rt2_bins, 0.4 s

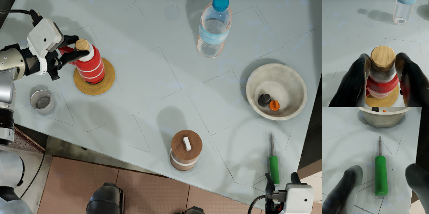R 242 -263 52, 90 12 -41, 13 -99 -1, 43. L 431 190 166, 59 -65 -48, -75 -66 -2, 26. Camera 87 -28 937, 30 4 -95, 15 -99 0

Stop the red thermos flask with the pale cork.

0 128 128 128 128 128 128 95 127 128 128 128 128 128 204
